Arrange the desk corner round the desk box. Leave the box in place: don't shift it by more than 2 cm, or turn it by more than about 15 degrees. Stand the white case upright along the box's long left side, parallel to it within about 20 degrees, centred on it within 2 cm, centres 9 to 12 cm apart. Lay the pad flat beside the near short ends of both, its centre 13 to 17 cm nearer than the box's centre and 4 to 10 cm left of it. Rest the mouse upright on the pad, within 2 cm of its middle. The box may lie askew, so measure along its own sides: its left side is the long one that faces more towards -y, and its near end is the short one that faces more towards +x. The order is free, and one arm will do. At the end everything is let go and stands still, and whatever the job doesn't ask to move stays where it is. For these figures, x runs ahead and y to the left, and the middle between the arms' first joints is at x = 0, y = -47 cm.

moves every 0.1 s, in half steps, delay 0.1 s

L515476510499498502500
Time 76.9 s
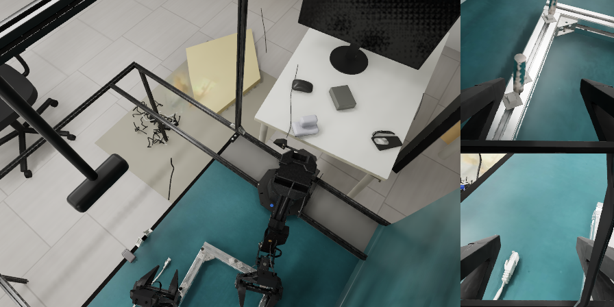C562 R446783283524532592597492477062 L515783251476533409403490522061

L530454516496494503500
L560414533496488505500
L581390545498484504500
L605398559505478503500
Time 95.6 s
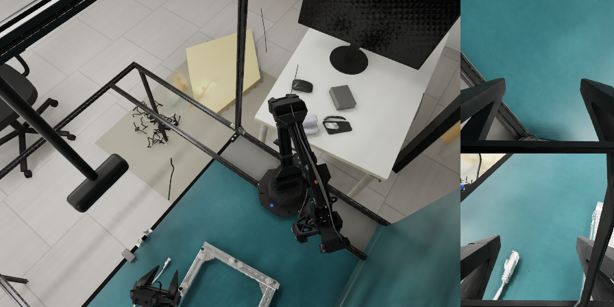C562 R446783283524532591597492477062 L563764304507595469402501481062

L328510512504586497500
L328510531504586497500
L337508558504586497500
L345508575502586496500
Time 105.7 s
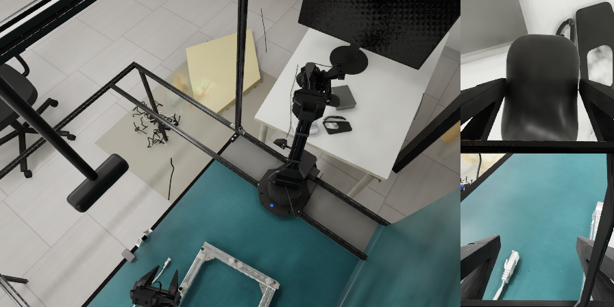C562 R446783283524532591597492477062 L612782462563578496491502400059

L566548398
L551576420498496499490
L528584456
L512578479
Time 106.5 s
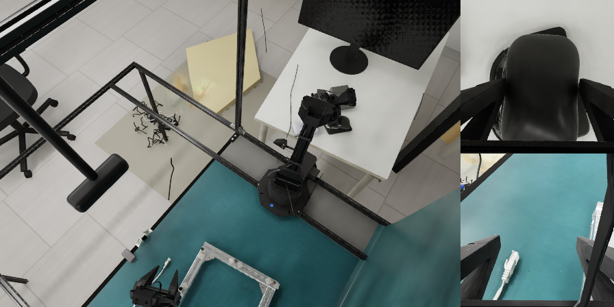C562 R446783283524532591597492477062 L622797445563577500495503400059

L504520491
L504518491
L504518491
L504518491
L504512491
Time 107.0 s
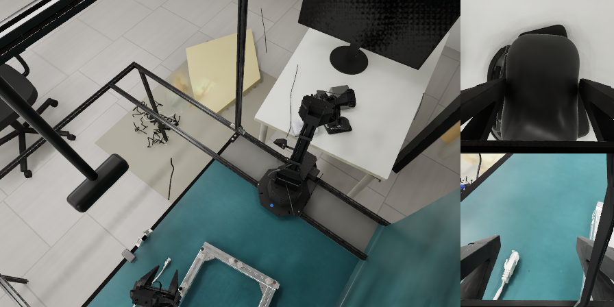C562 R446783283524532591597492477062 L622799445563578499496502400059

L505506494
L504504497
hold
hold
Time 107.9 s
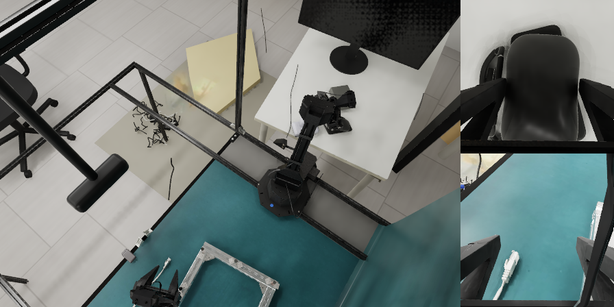C562 R446783283524532591597492477062 L623800444564577497495501400061

hold
hold
hold
L500486500
L500472500
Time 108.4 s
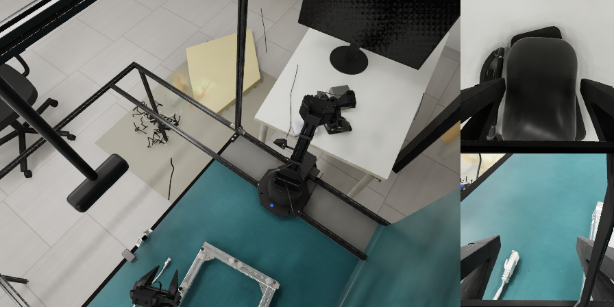C562 R446783283524532591597492477062 L623800444564577497494501400061

L494436504503498504500
L488402506504496506500
L450396512505492513500
L414408514506490520500
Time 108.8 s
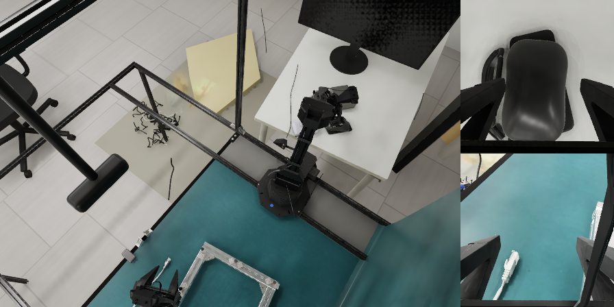C562 R446783283524532591597492477062 L621790443561579496496498400061

L383424522505484527500
L369434524506482529500
L366444521505482531500
L365446518503482530500
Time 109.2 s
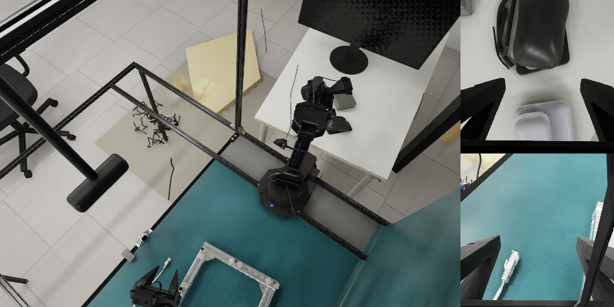C562 R446783283524532591597492477062 L600778444546589501505499400061

L379468507501484525500
L393486496501486521500
L434508486503492512500
L467524480501494507500
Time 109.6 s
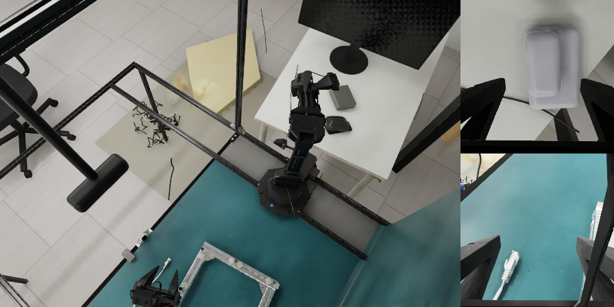C562 R446783283524532591597492477062 L583774444535594504512500401061

L488520488
L495510496
hold
hold
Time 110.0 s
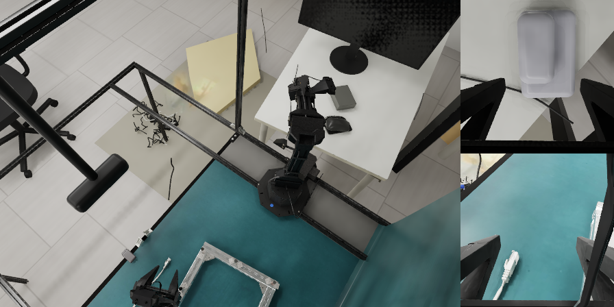C562 R446783283524532591597492477062 L581777442533594504514500401061

hold
L507514503
L516530508
L524558509
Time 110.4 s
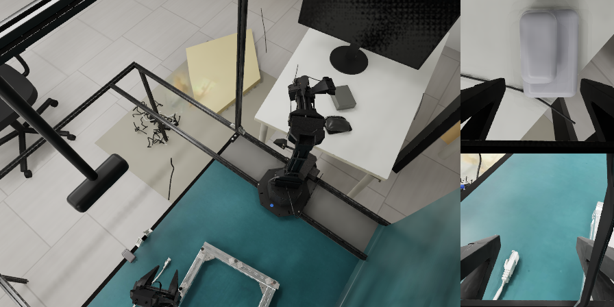C562 R446783283524532591597492477062 L581779443533594506515502401061

L532580511498498499500
L523584507
L514582502
L504562500
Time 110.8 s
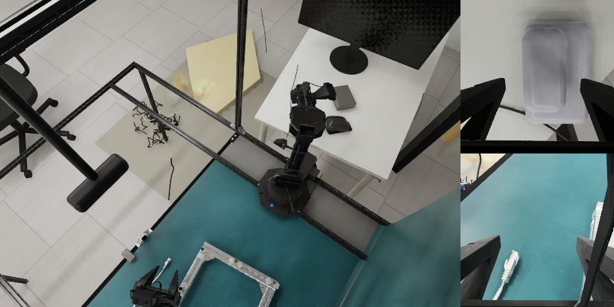C562 R446783283524532591597492477062 L585790444533594507516502401061

L504548497
L504528495
L504516497
L503510495
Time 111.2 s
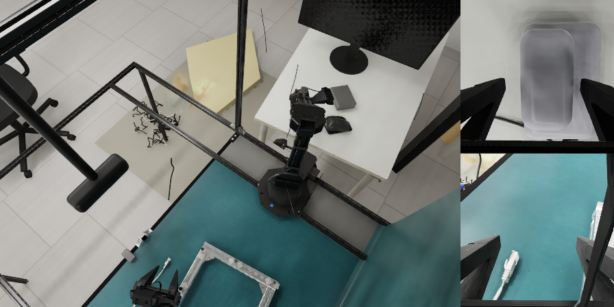C562 R446783283524532591597492477062 L585796445533594507516502401062

L504508497
L504508497
L503508495
L504504497
L502504496
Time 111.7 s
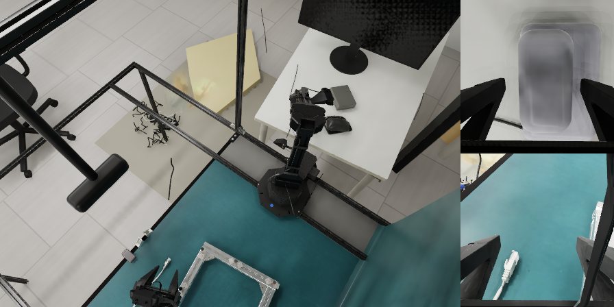C562 R446783283524532591597492477062 L585797444533594506516501401062

hold
hold
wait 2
L500500500500500500460
L500500500500500500460
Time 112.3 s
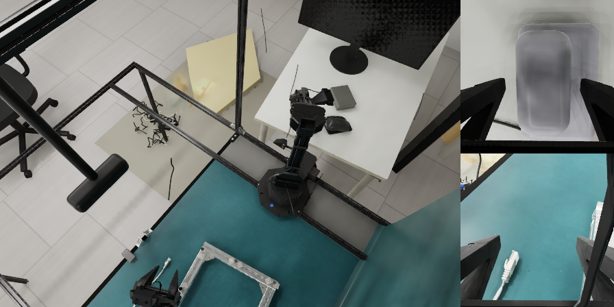C562 R446783283524532591597492477062 L585797444533594506516501401055

L500500500500500500460
L500500500500500500462
L500500500500500500462
L500500500500500500462
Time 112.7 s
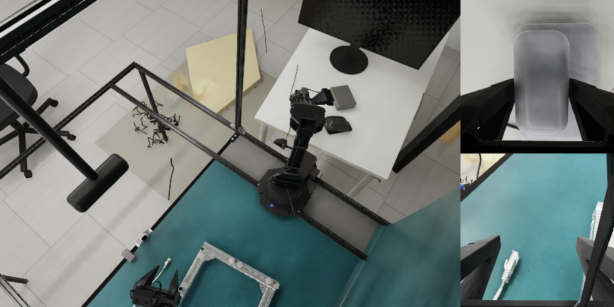C562 R446783283524532591597492477062 L585797444533594506516501401040

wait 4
L500482500
L500464500
L506424507502524501490
L512388521504548500490
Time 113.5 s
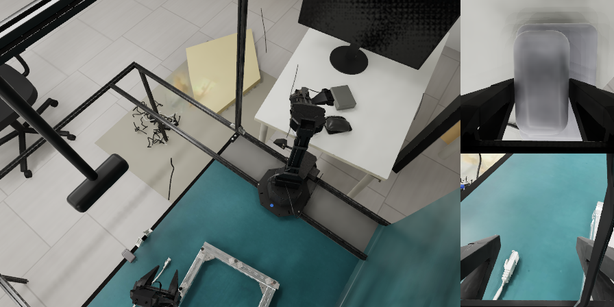C562 R446783283524532591597492477062 L585794443533595502511498401040

L531396548505568498490
L546422566505574498490
L555454575503576499490
L557470576503576499490
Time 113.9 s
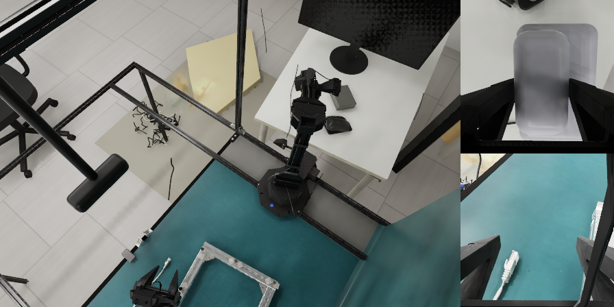C562 R446783283524532591597492477062 L591781452531594488467499406040

L555480575503576499490
L555484575503576499490
L554486577503576499490
L557488576503574499490
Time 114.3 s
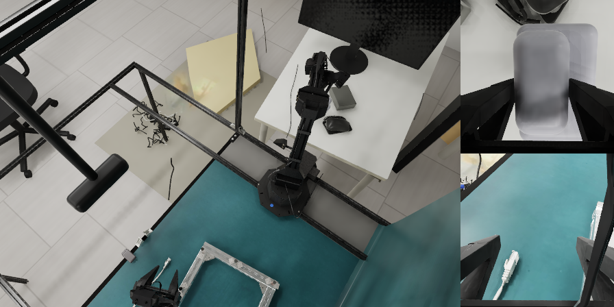C562 R446783283524532591597492477062 L600781465522594474426499432040

L553490570505566498490
L547494564505560498490
L535514548505554498490
L521534534504552500490
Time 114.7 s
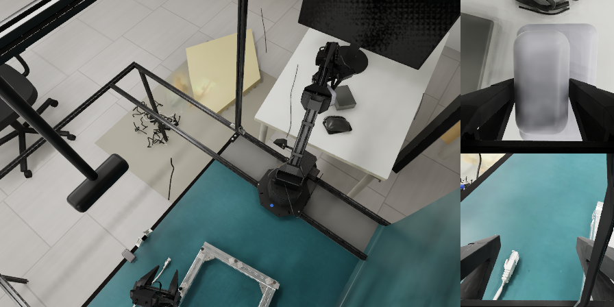C562 R446783283524532591597492477062 L609786476512594467406500467040

L513540524504536500490
L508536517504518500490
L503518512505506498490
L501504512507502499490
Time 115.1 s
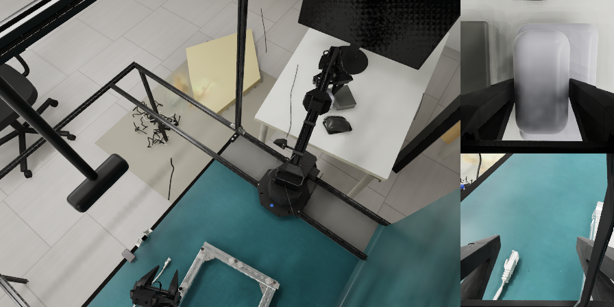C562 R446783283524532591597492477062 L611796478506593465402499483040

L500490509507500499490
L500486504
L498482504
L498480504
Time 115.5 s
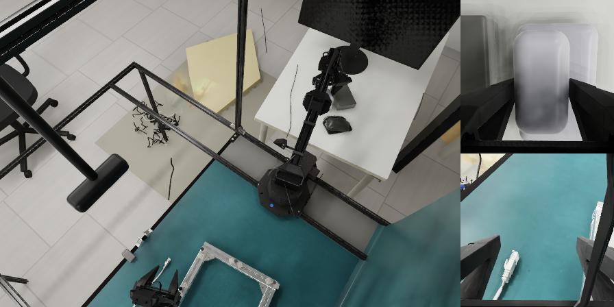C562 R446783283524533591597492477062 L611797479506594466402500483040

L500480504
L500480504
L498480504
L500480504
L499482502
L501484503
L501484503
L501486503
L501488503
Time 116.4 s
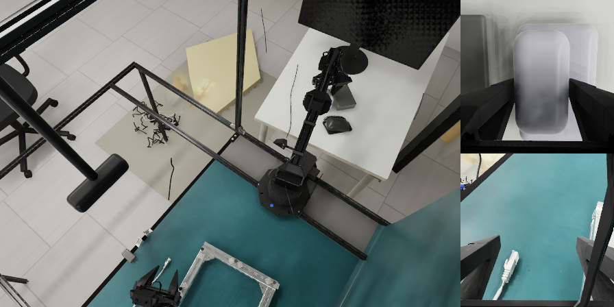C562 R446783283524533591597492477062 L610797479506594467402500483040

L501490503
L501494503
hold
hold
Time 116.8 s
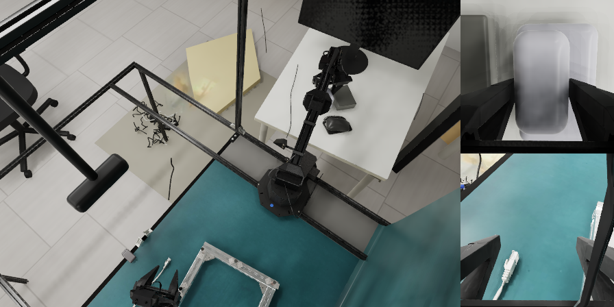C562 R446783283524533591597492477062 L610796479506594467402500483040

hold
hold
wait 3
L500502500498500499524
L500502500500500500524
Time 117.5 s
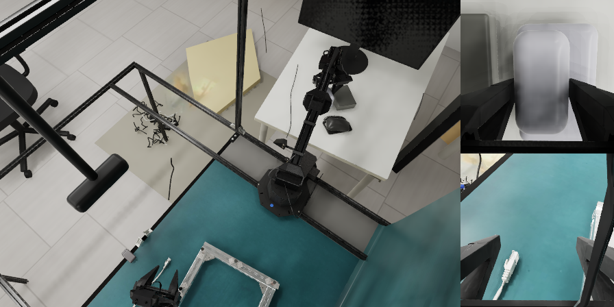C562 R446783283524533591597492477062 L611795479506594468401501483042

L498506499498500499520
L498508499
L497506496
L496508498
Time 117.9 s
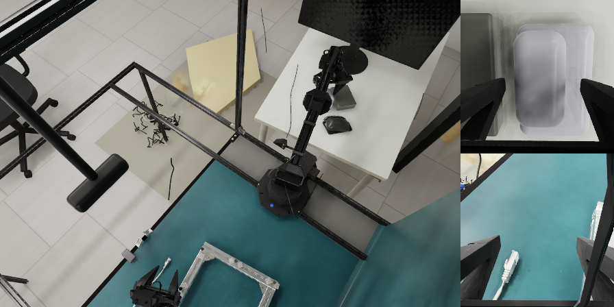C562 R446783283524533591597492477062 L611795479507594468401501483061

L496506498
L497486496
L496468494
L494426488
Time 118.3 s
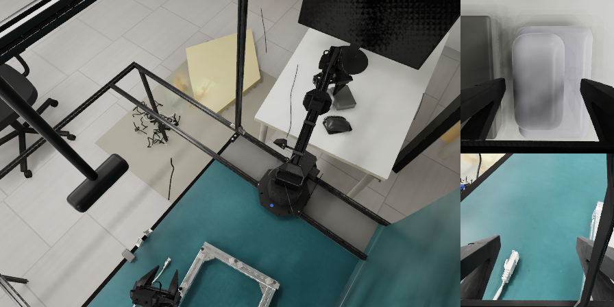C562 R446783283524533591597492477062 L611794478506594466401500483061

L492388483
L489402473
L484432464
L486472473
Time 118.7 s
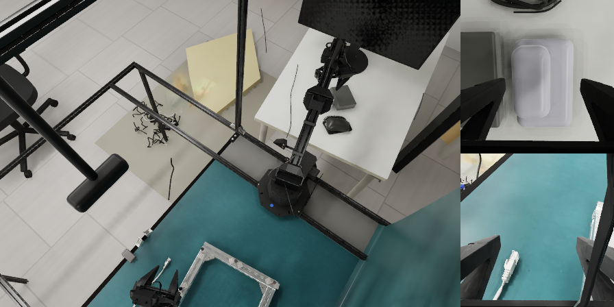C562 R446783283524533591597492477062 L609779474507594467401501483061

L493492488
L496502498
hold
hold
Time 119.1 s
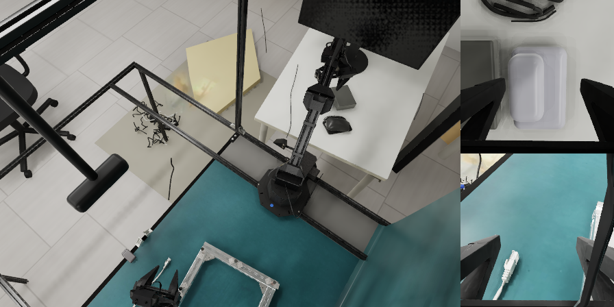C562 R446783283524533591597492477062 L608778472507594467402501483061

hold
hold
hold
hold
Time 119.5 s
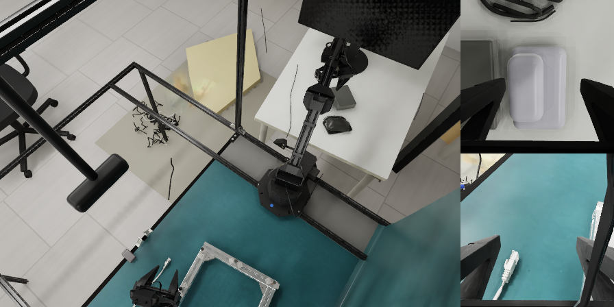C562 R446783283524533591597492477062 L608778472507594467401501483061

hold
hold
hold
hold
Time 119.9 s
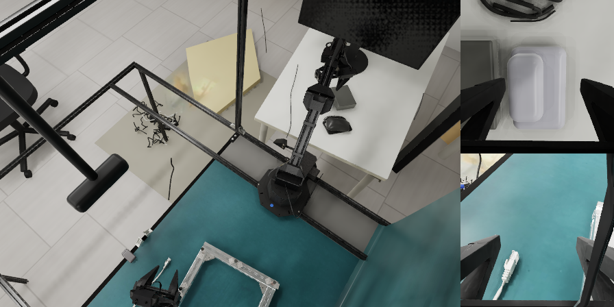C562 R446783283524533591597492477062 L608778472507594467401501483061

hold
hold
hold
hold
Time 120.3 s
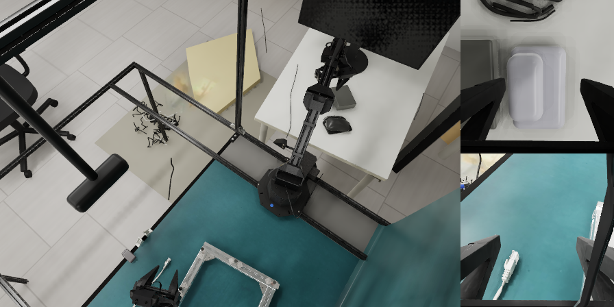C562 R446783283524533591597492477062 L608778472507594467401501483061

done
